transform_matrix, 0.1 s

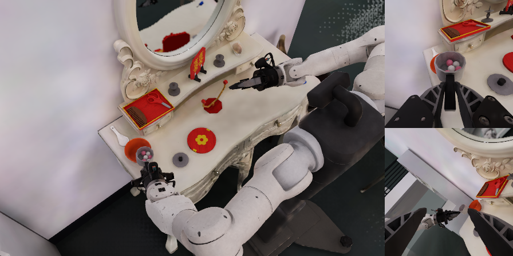R 358 6 410, 32 94 9, 59 -12 -80, 74. L 374 424 247, 77 -25 -59, -41 -90 -14, 16. Camera -124 614 1357, 41 -33 -85, -63 -77 0
right matrix: 0.741 0.589 0.323 0.358 -0.313 -0.123 0.942 0.006 0.595 -0.799 0.093 0.410; gripper: 0.074
left matrix: 0.493 -0.407 0.769 0.374 -0.348 -0.902 -0.255 0.424 0.798 -0.142 -0.586 0.247; gripper: 0.016

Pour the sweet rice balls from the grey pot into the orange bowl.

right matrix: 0.741 0.589 0.323 0.358 -0.312 -0.123 0.942 0.006 0.595 -0.799 0.093 0.410; gripper: 0.075
left matrix: 0.472 -0.439 0.765 0.384 -0.388 -0.882 -0.267 0.432 0.792 -0.171 -0.587 0.248; gripper: 0.000
